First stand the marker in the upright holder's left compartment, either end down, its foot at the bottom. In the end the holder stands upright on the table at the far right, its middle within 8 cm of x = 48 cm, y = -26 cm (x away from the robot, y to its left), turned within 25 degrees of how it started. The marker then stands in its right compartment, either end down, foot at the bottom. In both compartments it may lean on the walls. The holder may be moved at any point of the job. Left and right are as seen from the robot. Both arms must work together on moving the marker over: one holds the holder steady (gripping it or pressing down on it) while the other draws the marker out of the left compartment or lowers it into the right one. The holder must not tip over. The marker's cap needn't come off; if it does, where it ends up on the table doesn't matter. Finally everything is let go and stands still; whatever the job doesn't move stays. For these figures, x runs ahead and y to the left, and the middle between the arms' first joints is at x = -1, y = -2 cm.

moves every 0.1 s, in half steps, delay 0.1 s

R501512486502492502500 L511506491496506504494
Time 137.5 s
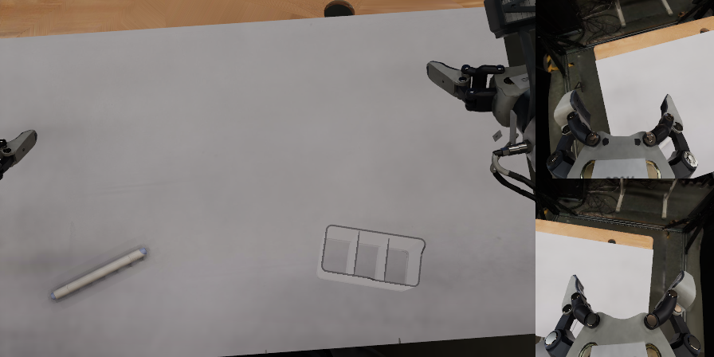C575 R562659332483556581597496523127e624661233 L417684321516557580598500481126e424674198

R502522472504484504500 L521514482489510507494
R510548445504474506494 L541526465481522515482
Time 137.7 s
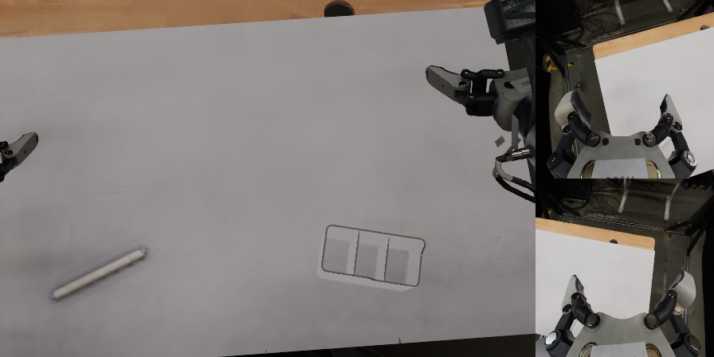C575 R562659330479554581596497527127e625661229 L418685319517560579598501479123e423674197

R514564425505464508494 L556534452474530520485
R519582409505458508492 L562538444470534524476
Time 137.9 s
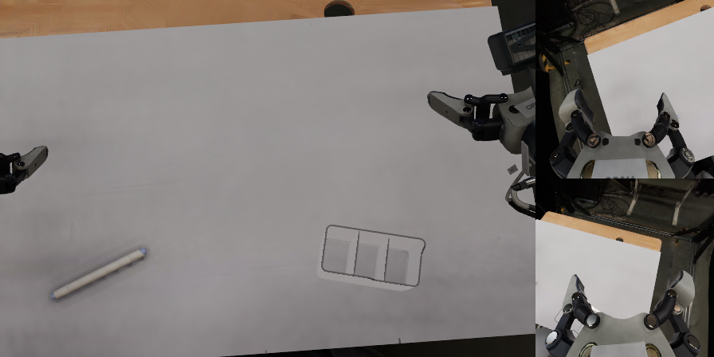C575 R561663324467551579592499539123e627662217 L423688315519567572595504470112e421673197

R523586405505456510495 L566538443468534526483
R527590404503458512492 L568538443468534526475e435464515
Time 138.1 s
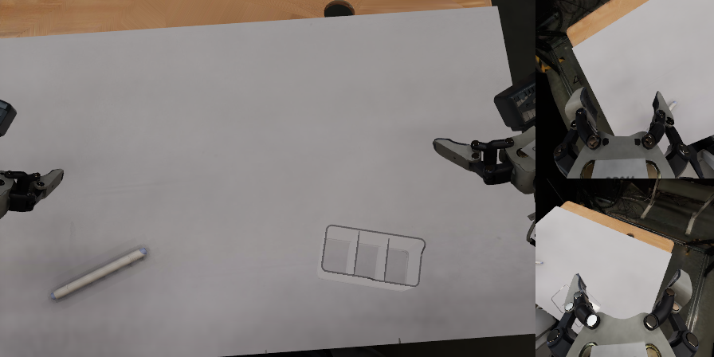C575 R561670315451546574583500556119e625662200 L429693309521576561591508459097e417671197

R527588408503460512494 L570536445470536524483e428456525
R523586407503458510492 L565540441468538526475
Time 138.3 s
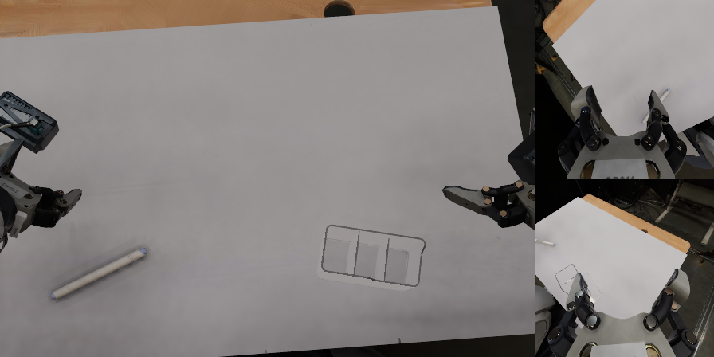C575 R563680303434541563569501572113e621661186 L437698302520586546582511444078e410667200

R523584409503456510495 L566540443468536524483
R521582411505456512493e532456496 L568538447470536524475e424432577
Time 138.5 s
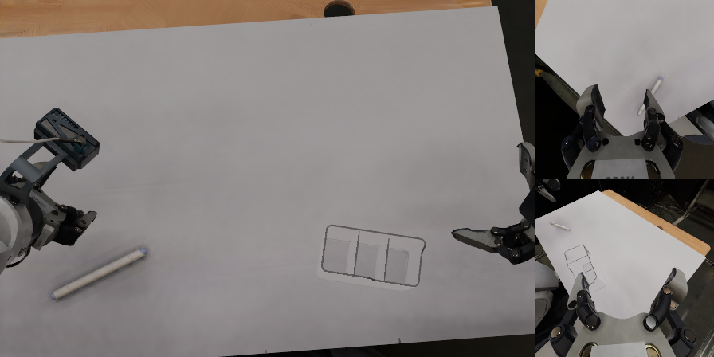C575 R564686295425538554559501581109e619660183 L442701297518591536576510436067e406664203

R518580413505458512495e578416530 L564540445470536526483e416406604
R505582412503454510494e590410563 L548544449472534526480
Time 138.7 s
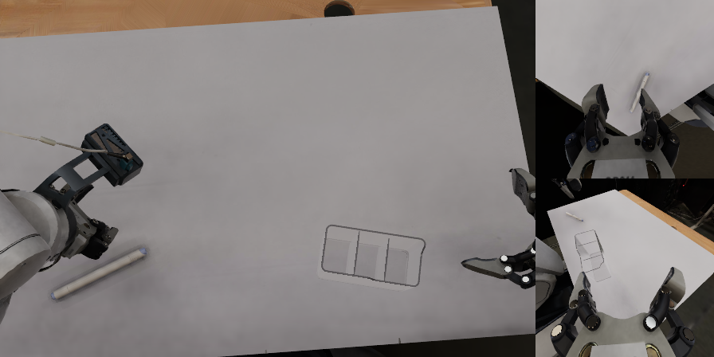C575 R566692289417533546548500587105e622657183 L450705291515596524567508426052e399658211

R496586413501452510500e570440577 L539546457474532524488
R485576437501458510500e552466588 L524550474479524518492e500462584
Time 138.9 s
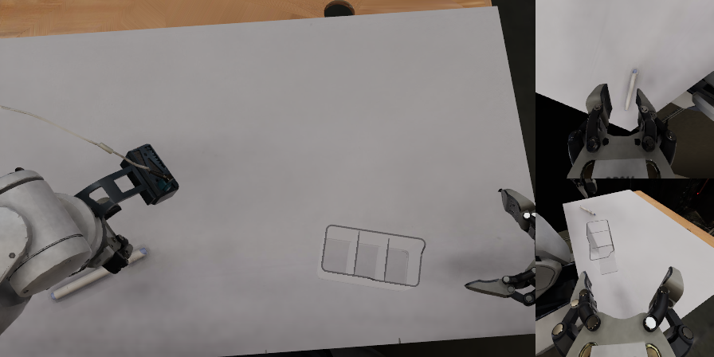C575 R566699282411529535536499593102e629650188 L455709286509599513557505418041e395651221

R474564466499468508500e535486591 L507554490483520517500e511480563
R475542492500482502500 L500546498487512511500
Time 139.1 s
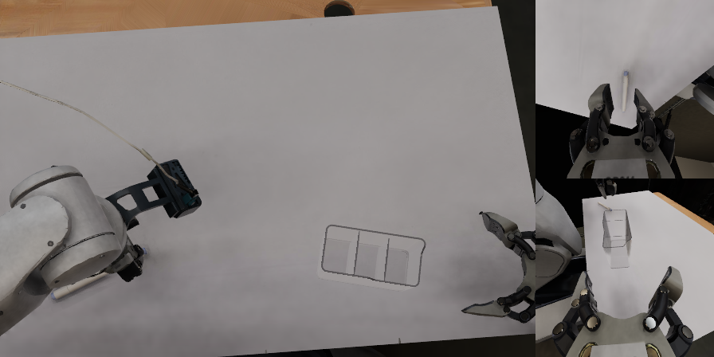C575 R564706276406526522523500597101e633647196 L457714284504600505550503413036e395648229

R478524500502488500500 L502532498492508505500
R488510503502494502500e506496531 L500516500
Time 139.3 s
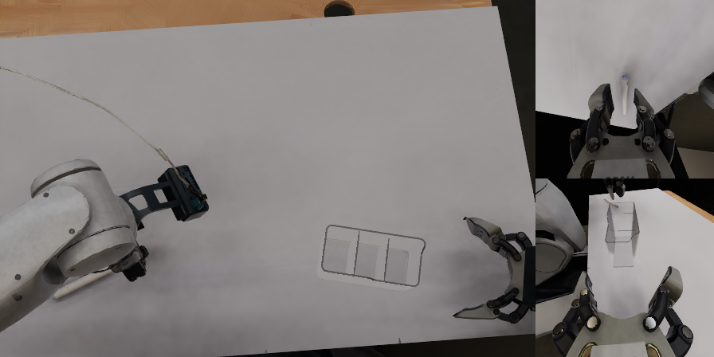C575 R561709275405525517517500599101e635647202 L457719283501600501547501412036e397648232

R498502504e508488521 L500506500e497488512
Le495486510
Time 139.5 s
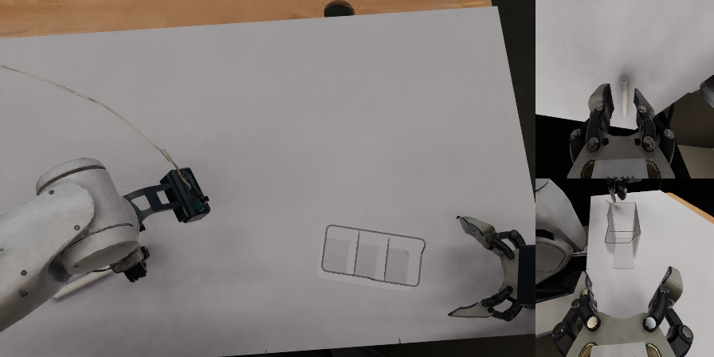C575 R560710276404524516516499599101e635648204 L457720283500600500546500411036e397648233

L496500502
hold
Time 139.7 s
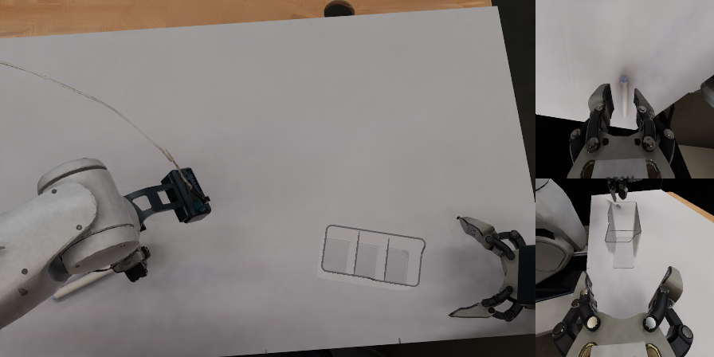C575 R560710276404524515515499599101e636647205 L457720283500600500546500411036e397647234

hold
R496500502 L500504498
R492500499 L500510496
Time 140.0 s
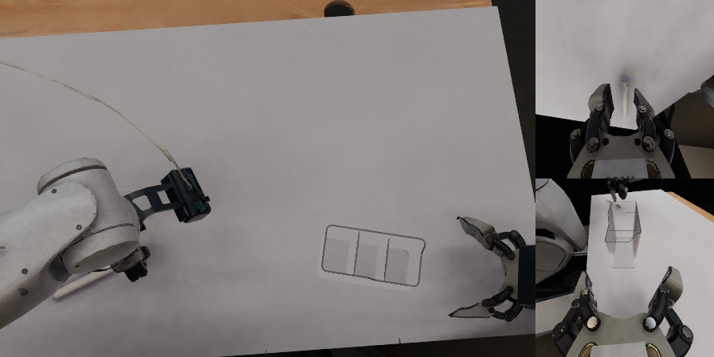C575 R560710276404525515516499599101e636647205 L457720283500600500546500411036e397647234

R492500499e512478521 L500510494
R490500497e514472527 L500512494500502500500e491474517
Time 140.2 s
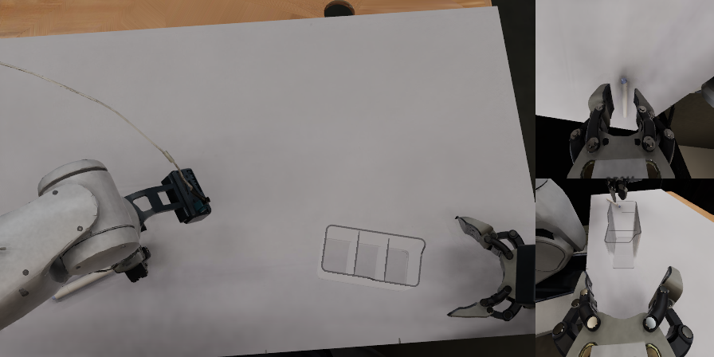C575 R559710276404524516517499599101e636646207 L457721283500600500546500411036e397646234

R490504493 L500512496e490468523
R490504495 L492510499
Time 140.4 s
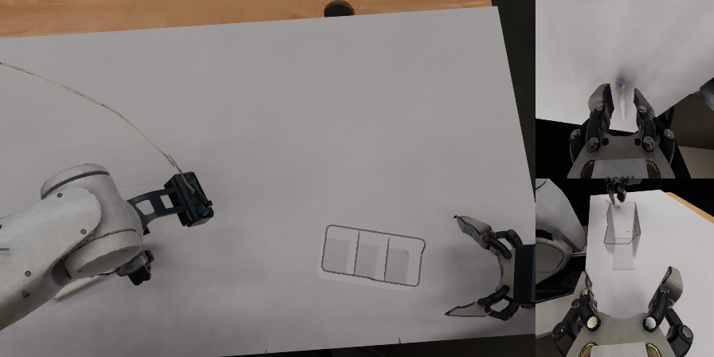C575 R559711275404525515516499599101e637644208 L458722282501600500545500411036e396644235

R490502499 L496510500
R488500497e507486517 L500512500
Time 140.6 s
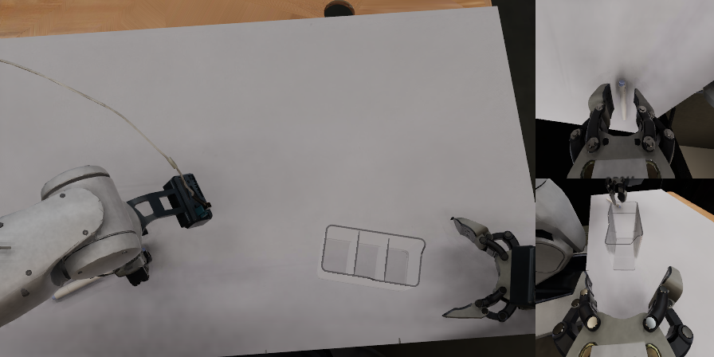C575 R558711275404525515516499599101e637644209 L457723282500600500545500411036e396643236

R490500497e508480521 L500510500e499480518
R494502496 L502510498e498478522
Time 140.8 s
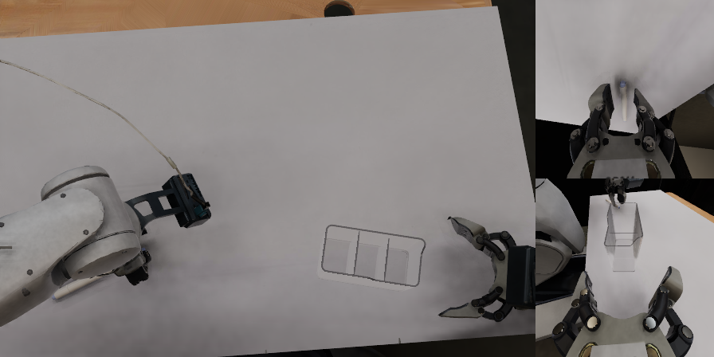C575 R557711276404524516516499599101e638643210 L457724282500600500545500411036e396643237

L494510504
L496510502
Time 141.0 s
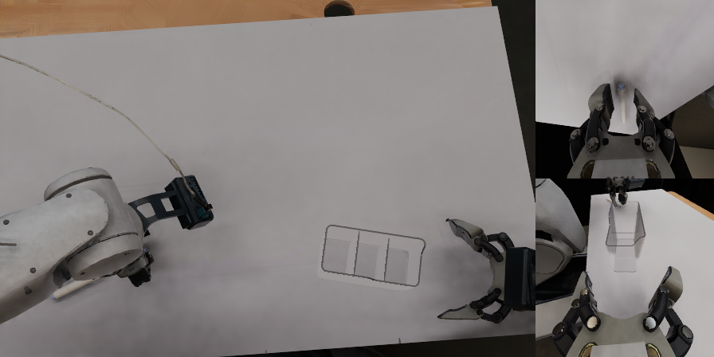C575 R557711275404525515516499599101e638642211 L457725282500600500545500411036e396641238

Re505488510 L500512500
Re505486512 L502514500e503490514
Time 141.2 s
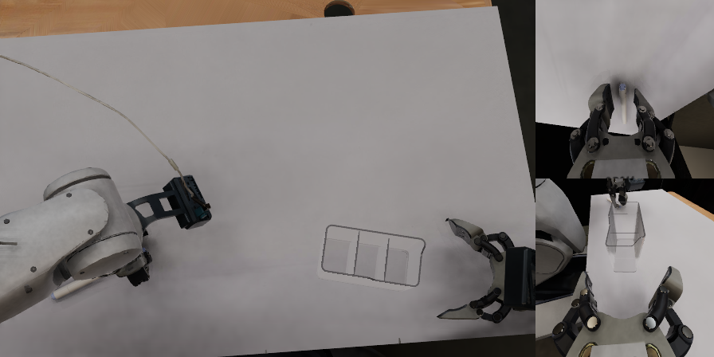C575 R557711275404524516516499599101e638642211 L457726283500600500545500411036e396640239

R500500500 L500500500
R500500500 L500500500
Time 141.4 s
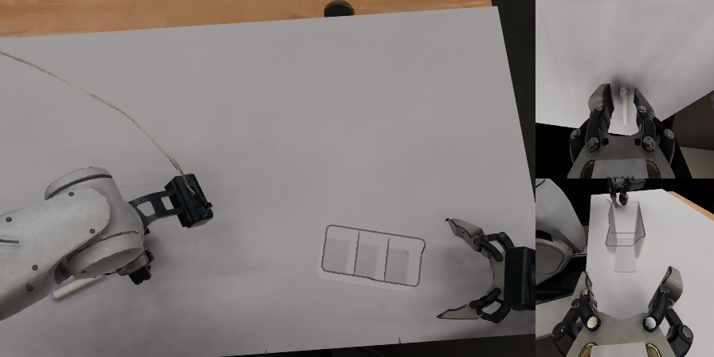C575 R557711275404525515515499599101e639641212 L457726283501600501545501411036e396639240

L500500500
hold
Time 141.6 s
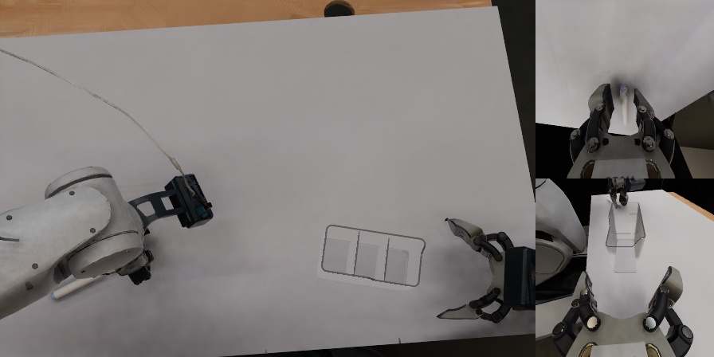C575 R556711275404524515515499599101e639641212 L457726283500600500545500411036e396639240

hold
Le499506492
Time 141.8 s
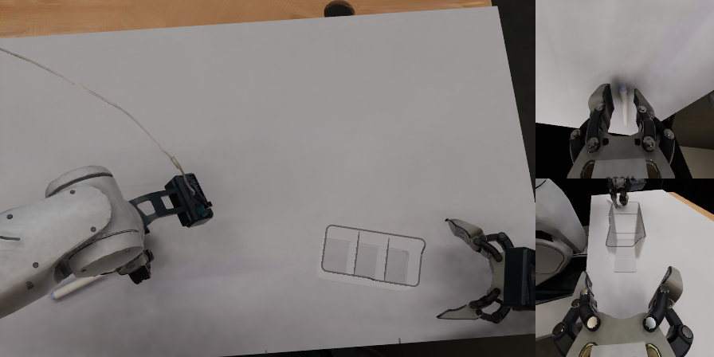C575 R556711275404524515515499599101e639641213 L457726283500600500545500411036e396639240

Le499506492
hold
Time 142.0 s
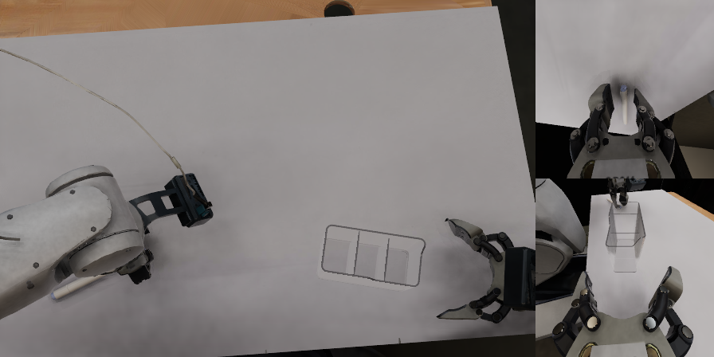C575 R556711275404524515516499599101e639641213 L457726283500600500545500411036e396639240

hold
hold
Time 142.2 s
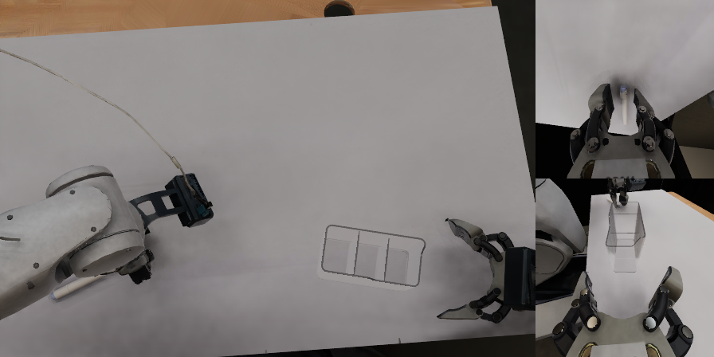C575 R557711275404524515516499599101e639641213 L457726283500600500545500411036e396640240

R486502503500500500494 L496500498502500498492
R472506504500500500494 L490498495502500498492
R456506505500500500489 L490498495500500500467
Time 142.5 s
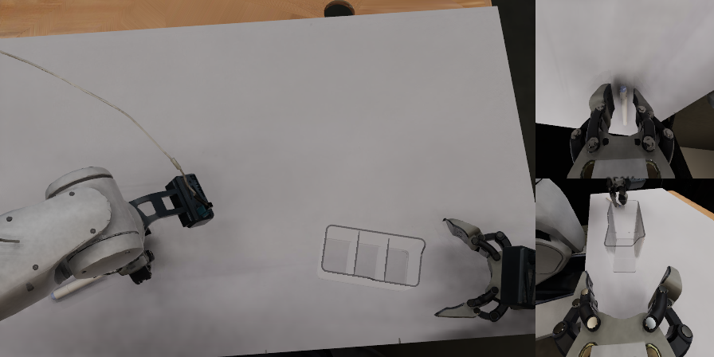C575 R555712276404525515516499599098e638642212 L457726283501600501545500411031e395639239

R449506506500500500492 L496498498500500500471
R457502507500500502492 L498498500500500500484e497482512
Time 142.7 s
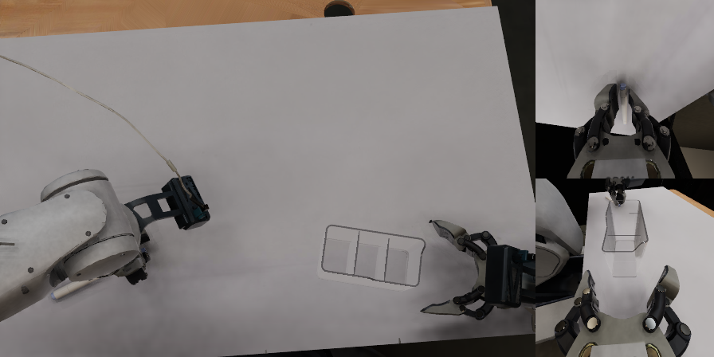C575 R551713276405526516516499599091e637646211 L456726283501600501545500411014e395639239

R470500504e495512510 L498500500500500500489e497480514
R484500501500500502460e501498514 L496478502504500498489
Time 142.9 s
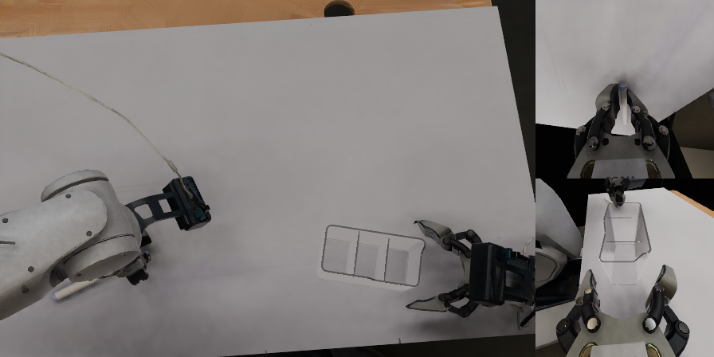C575 R547713277404525516516499599087e635648211 L457726282501600501544500410012e395638240

R494500498500498500460 L496460500505498492489
R498500500500500500472 L513430509511498485490
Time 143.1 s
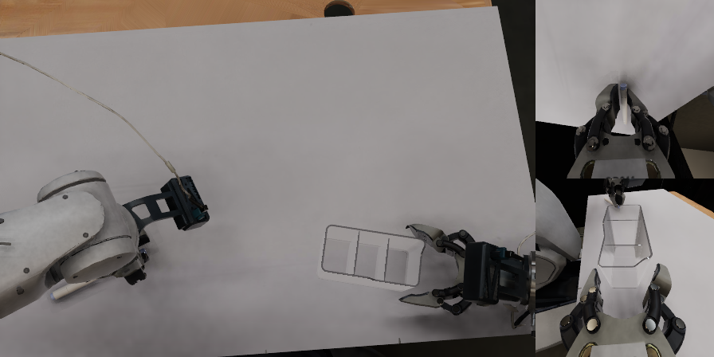C575 R546713277404525516516499599069e636648212 L456723282502600502545501410012e393636239

R500500500500500500480 L527410520518498479490
R502484506500500500480 L556400532524500470490
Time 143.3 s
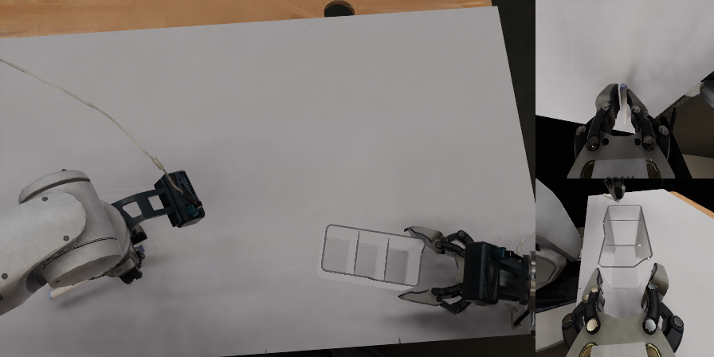C575 R546713277404525516516499599066e636648213 L458716283508599506545502411012e391632237

R505468512500500500480 L573398544527500466490
R512462531 L581398546527498464490
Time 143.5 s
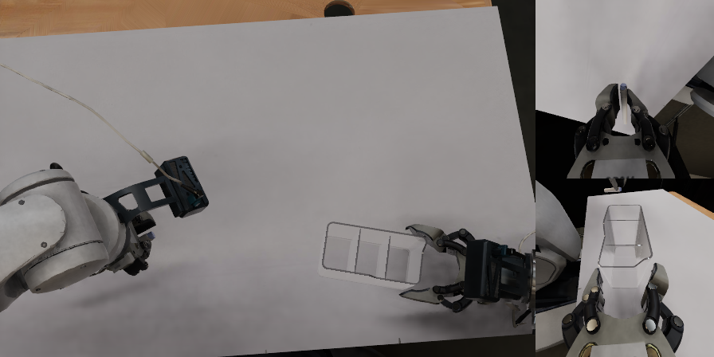C575 R546710279404525516517500599066e636646214 L467704288522596517546505411012e388629234

R517466545e506482525 L583398548529498464490
R530478582502504500490e494512532 L583400546529498464490
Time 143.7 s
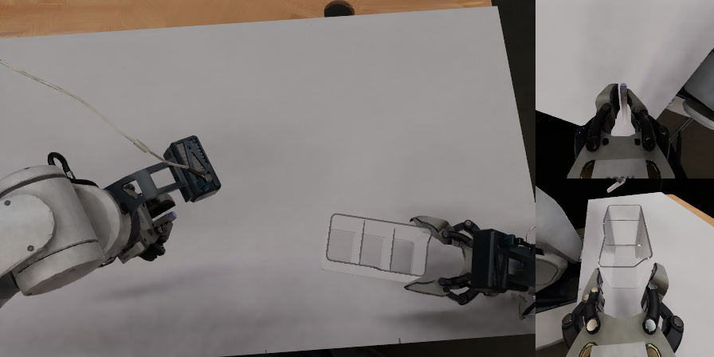C575 R547708281404525516516500599066e637645215 L473696292532592524547507412012e388628234

R540490603 L585400544527500464490
R545496620502508500490 L591408547527500464490
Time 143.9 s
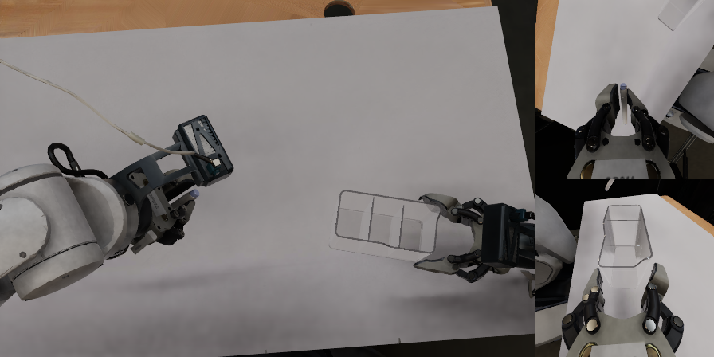C575 R551707289404525516516500599066e636647218 L481686297543584533549509413012e388628234

R547494628502510500490 L598414551529500464490
R547494628502508500490e476512586 L606432554529500464490e538550531
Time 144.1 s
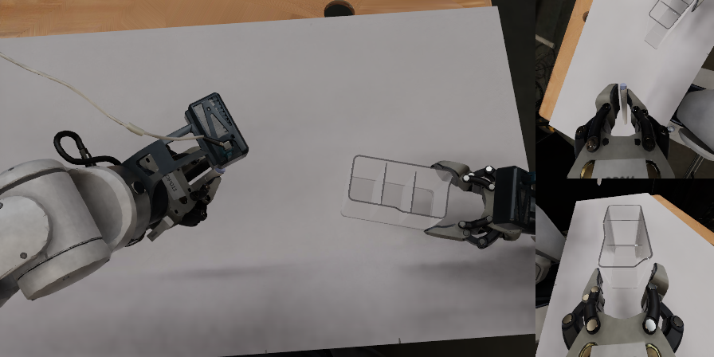C575 R555707301405525518519501598066e633652223 L491677302553574541550512414012e389629236

R547494628502506500490e484478611 L610446554527500462490e550564534
R544502612502506496490 L616464555523498462490
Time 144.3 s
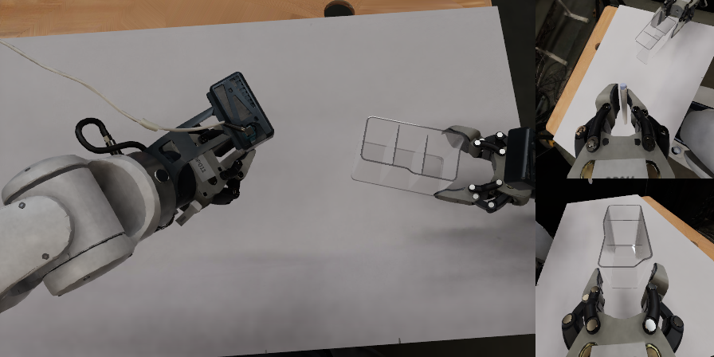C575 R560706313405524521521501598066e630654231 L502670308562562549552515416012e393635240

R539508597502504496490 L616478559523498464490
R523520566 L620494557523500466490
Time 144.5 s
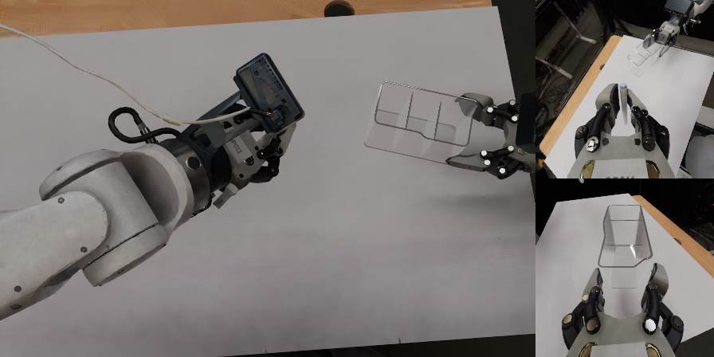C575 R565707326406524523523500597066e627651243 L516664316570544556555516418012e402643245

R519534547 L620502557523500466490
R510534527 L618506555522500468490e604568526
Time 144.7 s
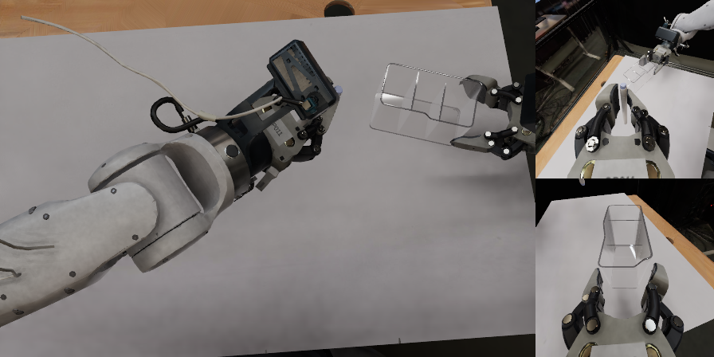C575 R567709329406524523523499597066e624651249 L525664321574533559557516419012e408648247

R507528519 L614506555520500469490e613562520
R503514510 L597506547516500475490
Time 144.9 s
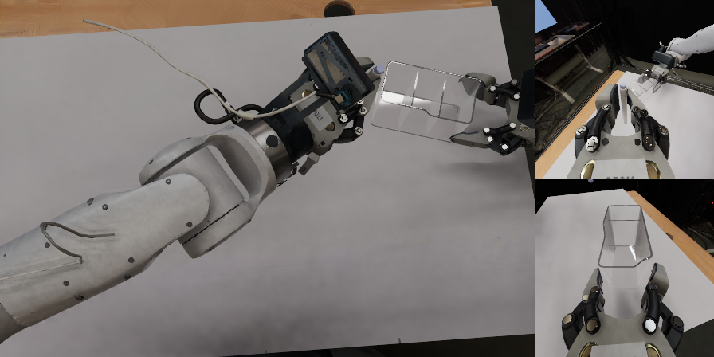C575 R568713332406525522523499597066e620653253 L540663328577515561559516421012e422656250

R500504506 L577504542516500479490
Re506486506 L554504526511500487490
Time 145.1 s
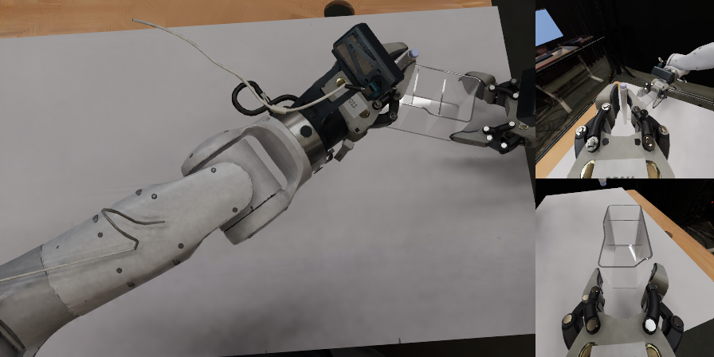C575 R568713333406525523523499597066e619653254 L546663332578507562561516422012e429659251

Re505484508 L539506515507500492490
R500502496 L520500505
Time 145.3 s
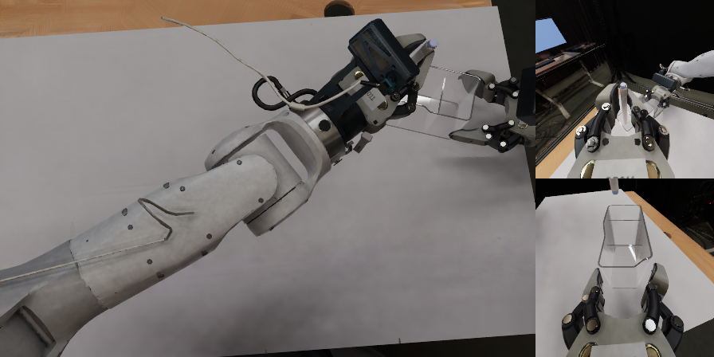C575 R567713333406525523524499597066e619653254 L551664335578502563562515423012e434660252

L508500501
L504498498
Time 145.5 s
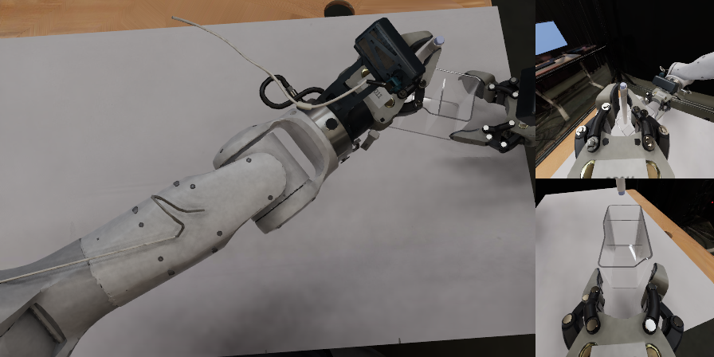C575 R568713333406525523523499597066e619652255 L552664335578500563562515423012e436660253

L504496496
L504496496
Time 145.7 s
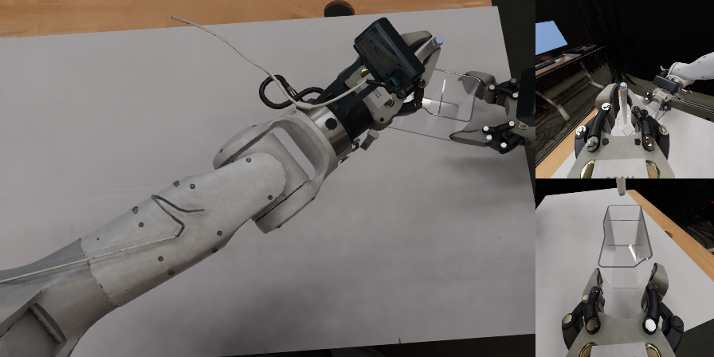C575 R568713333406525523523499597066e619652255 L552664335578501563562515423012e436660253

L504496496
L504496498
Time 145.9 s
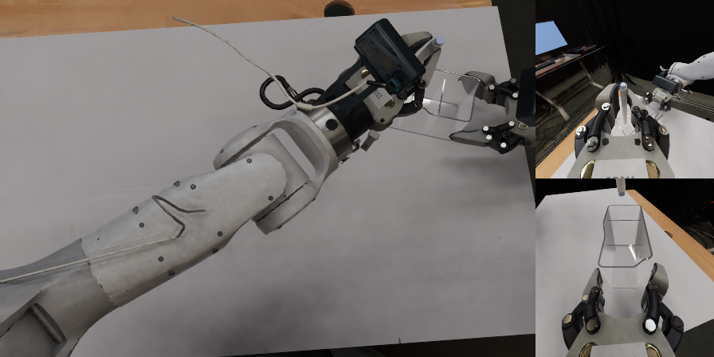C575 R568713333406525523523499597066e619652255 L552664335578500563562515423012e436660253

hold
hold
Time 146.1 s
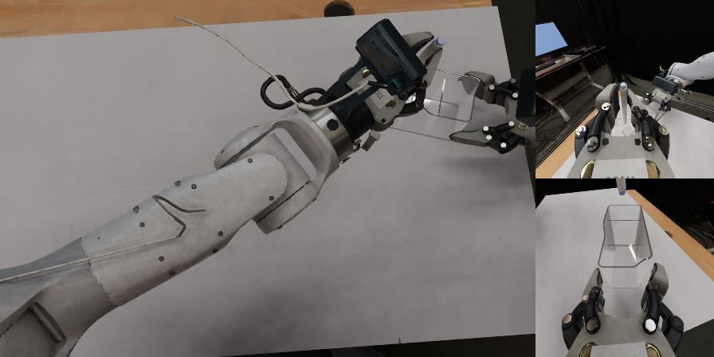C575 R568713332406525523523499597066e619652255 L552664335578500563562516423012e436660253

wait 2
L500516498
L500534494
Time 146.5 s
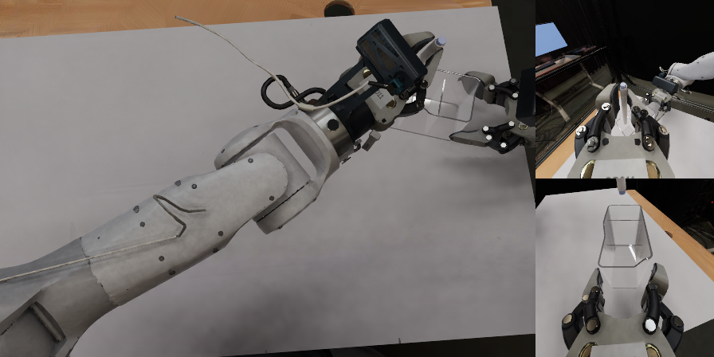C575 R568713332406525523523499597066e619652255 L552664335578500563562516423012e436660253

L498564494
L496580494500500500490
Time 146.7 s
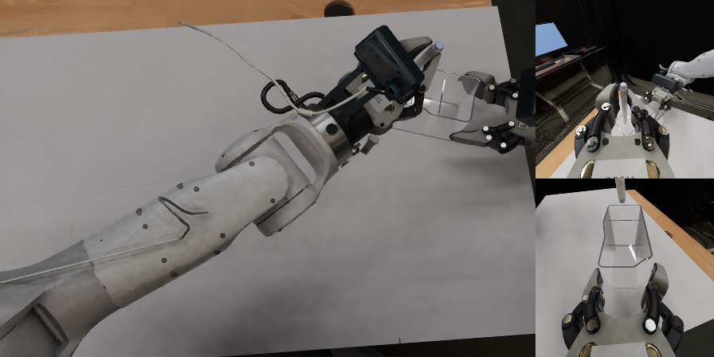C575 R568713332406525523523499597066e619652255 L552667335578499563562516423012e437661252

L494590496
L494592496
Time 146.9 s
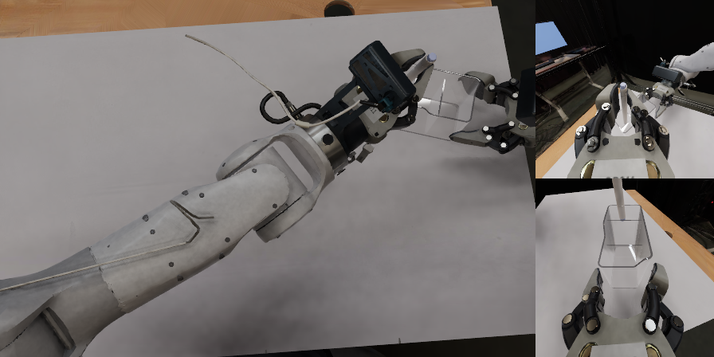C575 R568713332406525523523499597066e619652255 L552675334578498563562516423012e438662251

L496578496
L498566496
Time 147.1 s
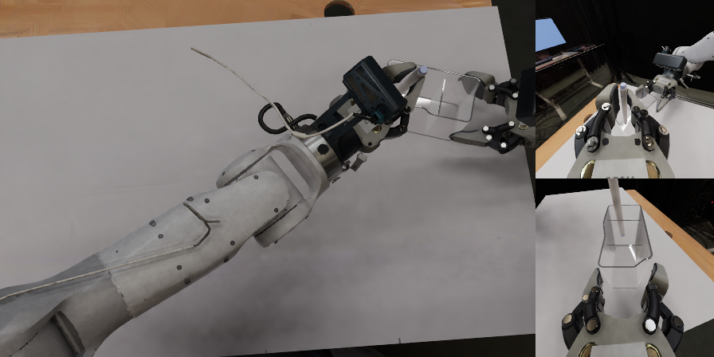C575 R568713332406525523523499597066e619652255 L551683334578498563562516423012e440664249

L500544498
L500534498
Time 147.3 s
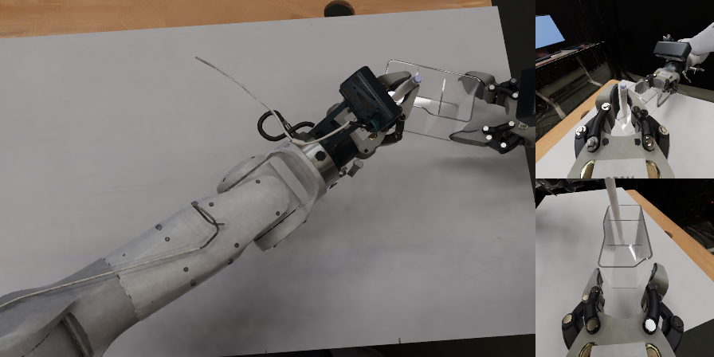C575 R568713333406525523523499597066e619652255 L551689334578499563562516423012e442665248

L500518498500502500540e511508491
L502508496498502500540
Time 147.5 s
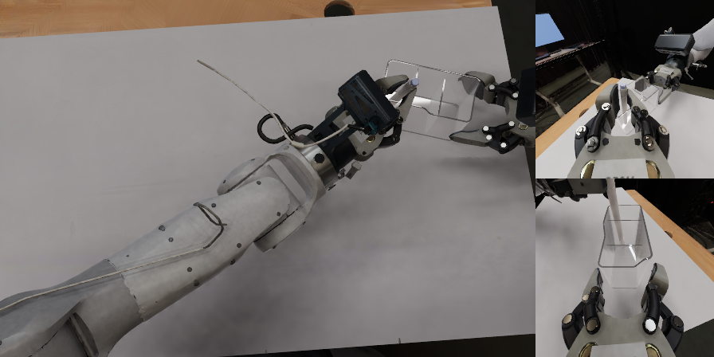C575 R568713333406525523523499597066e619652255 L551691334578499562562516423015e443665248

L498502500498500500533
L500500500500500500513
